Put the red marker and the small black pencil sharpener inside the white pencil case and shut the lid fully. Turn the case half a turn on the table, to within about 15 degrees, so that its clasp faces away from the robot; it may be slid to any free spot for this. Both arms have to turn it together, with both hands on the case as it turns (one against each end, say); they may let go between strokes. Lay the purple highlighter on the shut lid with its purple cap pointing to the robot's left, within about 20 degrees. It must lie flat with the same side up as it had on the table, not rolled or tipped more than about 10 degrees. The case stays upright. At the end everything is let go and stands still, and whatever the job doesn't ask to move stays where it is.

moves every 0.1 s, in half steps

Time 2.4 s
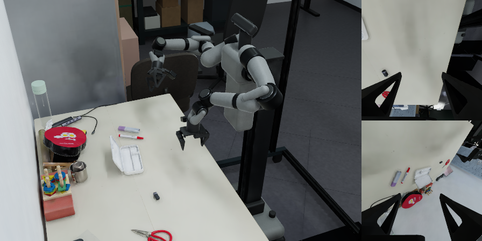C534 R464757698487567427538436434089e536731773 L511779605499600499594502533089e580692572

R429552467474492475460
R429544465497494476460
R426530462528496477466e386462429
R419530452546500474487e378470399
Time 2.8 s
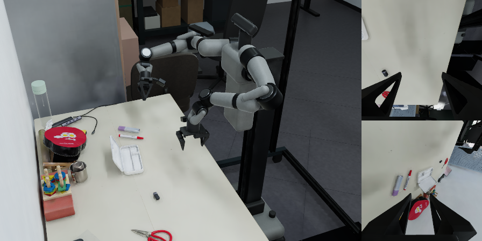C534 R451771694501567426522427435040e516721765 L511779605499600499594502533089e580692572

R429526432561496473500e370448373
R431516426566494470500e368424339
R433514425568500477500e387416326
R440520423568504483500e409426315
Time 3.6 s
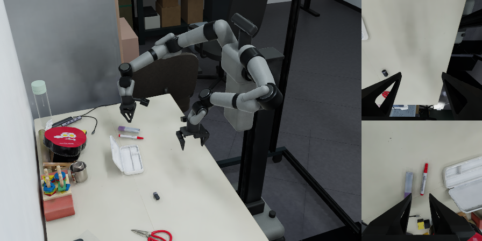C534 R435791674506599491489492401039e492707727 L511779605499600499594502533089e580692572

R505544464522522515500
R503526471515514511500
R501510484506506506500
R503504490
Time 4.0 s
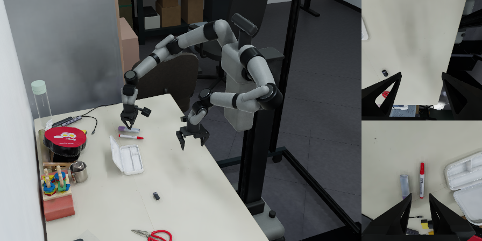C534 R435795670500600500479500402039e492708725 L511779605499600499594502533089e580692572

R502502494
hold
hold
hold
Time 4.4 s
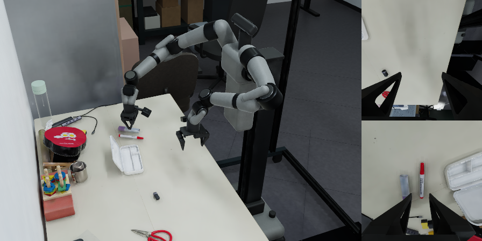C534 R435796670500600500480500402039e492708725 L511779605499600499594502533089e580692572

hold
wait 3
R499520497
R497538497
R500558494
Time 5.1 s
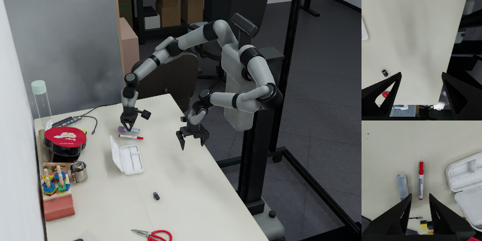C534 R434800669498600501480500402039e492710723 L511779605499600499594502533089e580692572

R502568494499498497500
R505560491
R507548490
R505528491
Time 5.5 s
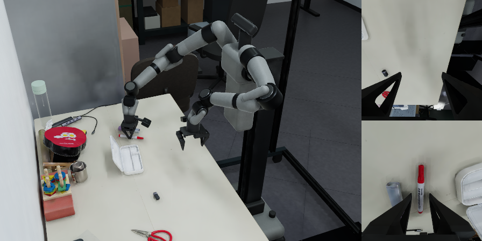C534 R434810669498600501481501402039e491716718 L511779605499600499594502533089e580692572

R504514495e501520496
R501504496499500497469e501514503
R504504499501500498469
R504502501501500498483
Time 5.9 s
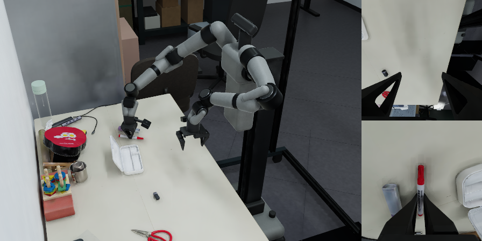C534 R434812668499600500480500402013e492719718 L511779605499600499594502533089e580692572

hold
R503502503
R501502503
R501502503501500498505
hold
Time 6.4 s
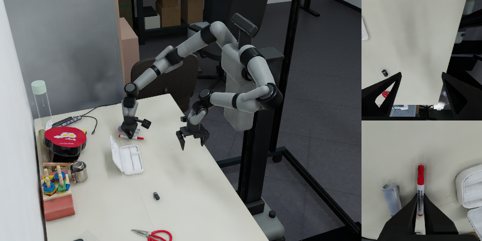C534 R434812668499600500480500402013e492719718 L511779605499600499594502533089e580692572

hold
hold
R501480498 L480508477500500500460
R501458498 L460516454500498500460
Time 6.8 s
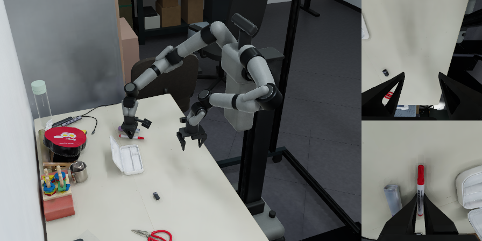C534 R435811668501600501481501402013e492718719 L508780602498600498594502533065e580693572

R500444487497510503500 L439524427501496498465
R491436476496520507500 L432532422503498497485
R498454460493534508500 L424534414
R500470446491546510500e504504520 L424536415501498498500
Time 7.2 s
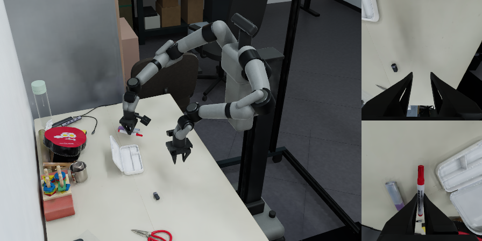C534 R434801663496600498467497406013e492714723 L496785586499600499594501535039e575697571

R507482431488554511500e504522508 L422536415503496499500
R511494424486558510500 L421536417
R512498420487558508500 L429534425503498499500
R520498410487556508500 L436532436
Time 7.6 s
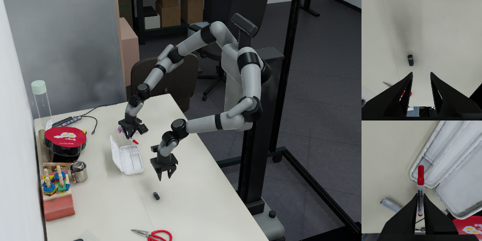C534 R434799650486599495432486428013e492718722 L480791567499600499592501539039e564706573

R520494403484556512500 L451524462
R517494405484556512500 L467516477
R514494416486550510500 L485510493
R509492425489544509500 L496504499
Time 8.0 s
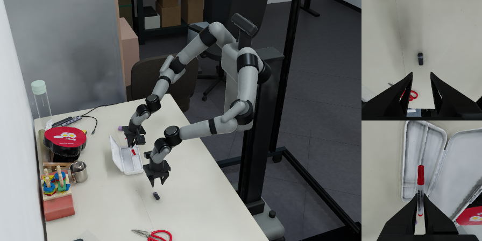C534 R438798630475597493410474465013e494726706 L473794560499600500592501538039e557712575

R503492449493532508500e515528438
R502496465496522507500e514522456
R505500483497510501500
hold
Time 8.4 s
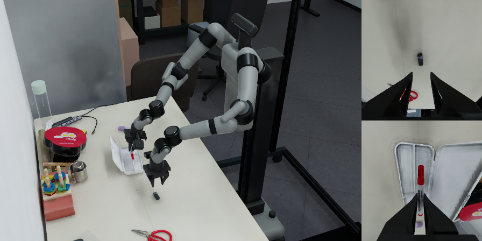C534 R439798624472596493407471477013e496730698 L473794560500600500592501538039e557712575

R493496502
R492496504
R494496505
R497498501
R497500503
R497498503
R491510501 L496516501501494498500
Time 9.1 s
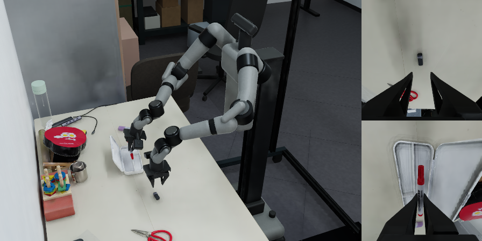C534 R438798625471596494407471478013e496730697 L473795560500600500592500538039e557712575

R485522502 L493530502501490498500
R482534497500502500500 L493546510501490498500
R491544489 L492554512500492500500
R494542486 L492554506499494502500
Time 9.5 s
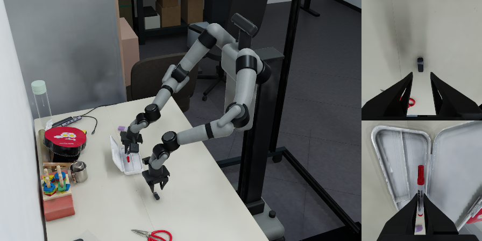C534 R433804626471595495407470480013e497732694 L472803561502600500590498543039e554717578

R493540487 L492550504
R495532488 L495540503
R500524487 L494530506
R502512486 L492518504
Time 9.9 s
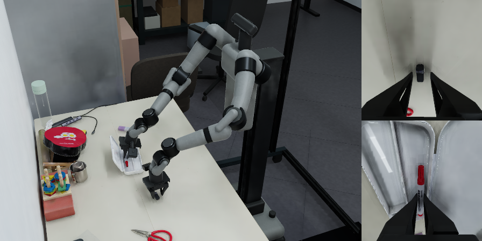C534 R432810626471596495407470480013e499733690 L472811561502600500589498545039e552722580

R504506489 L493508502
R503504490498498499514 L493502502499498504470
R504502493498498499508 L493500502499498504470
R504500493 L495500503499500502483
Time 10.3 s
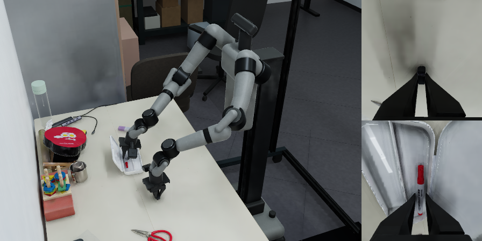C534 R431811625471596495407470480022e499733689 L472812561501600500589499545014e551722580

R504502493 L496498501499498502495
R504502493 L495498503499500502495
R504502495 L496498501499498502495
R502500494 L497500501500500500504
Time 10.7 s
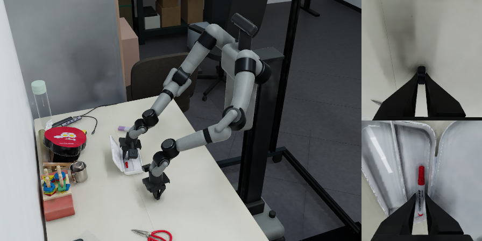C534 R432811625471596494407471480021e499734689 L472812560501600499589499545014e551722580

hold
L497498503
hold
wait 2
R506480502 L499478502
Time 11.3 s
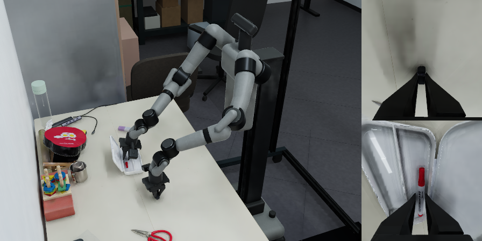C534 R432811624471595494407470479021e499733690 L472812561501600500589499545014e551722580

R511462504 L499458502
R514442517499500497500 L490442518500502500500
R506430533495500494500 L484444533500504500500
R490424564491500489500 L470462568500510500500
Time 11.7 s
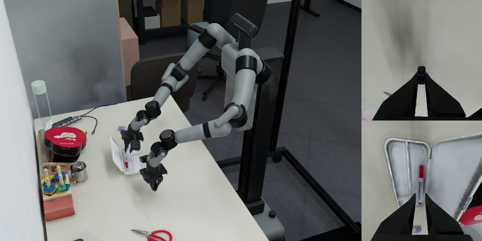C534 R435798625474596489407472478021e496731700 L468802565500600499590501543014e551718579

R481424588488500484500 L459474592501512498500
R458426600484500478500 L449486616503516499500
R444426598480498477500 L443490623502518501500
R435442574480496477540 L443490623500518500500
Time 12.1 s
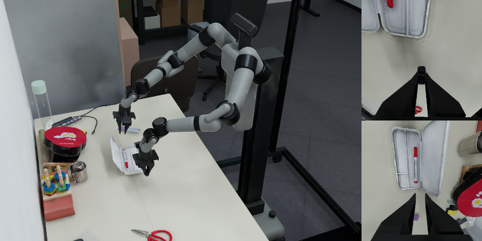C534 R426783642488596475404482479028e492725718 L458799587500600500594500534014e544719585

R431462554482496478540 L444492619500516500500
R449480524485496481540 L450494606500514500500
R465488506488498486526 L458496594499512497500
R489492488492496491514 L472498564499508497500
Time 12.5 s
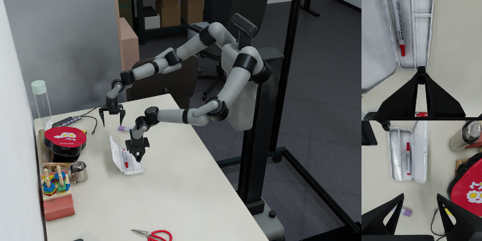C534 R415779648498594466403491479077e491722717 L448797608499600501597500524014e534720594

R502492488 L482496545501506498500
R504494493 L495500515
R503494497
R503496497 L502502494
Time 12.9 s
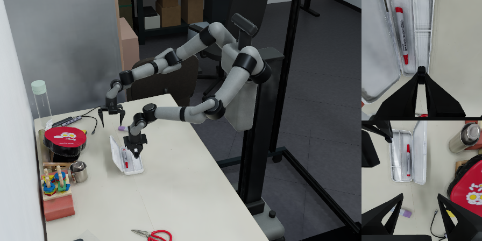C534 R415779648499594465403491478079e491722716 L446797612500600501597500523014e532720597

R503496497 L504502495
R503496499 L503502497
R503496497
hold
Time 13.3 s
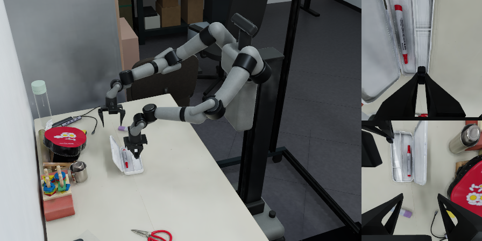C534 R416779647500594465403492478079e491721716 L447797611500600501597500523014e532721597

hold
L500516500
L502532501
L501548504
L500558508
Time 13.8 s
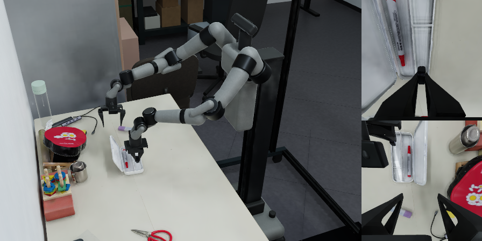C534 R416778647500594465403492478079e491721716 L448804610502600499597499523014e531723599

L500550508
L496536507
L494520506
L492510506
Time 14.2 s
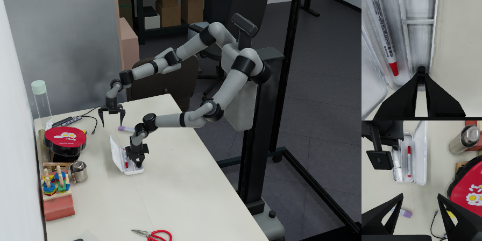C534 R416778647500594465403492478079e491721716 L448811611502600500597498523014e531726602

L492502506501502504514
L494502505501502503507
L495502503
L497500503
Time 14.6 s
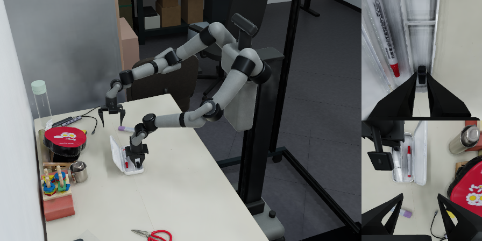C534 R416778647500594465403492478079e491721716 L448811611502600499598499521021e530726602

L497500503
L497500503
hold
hold
hold
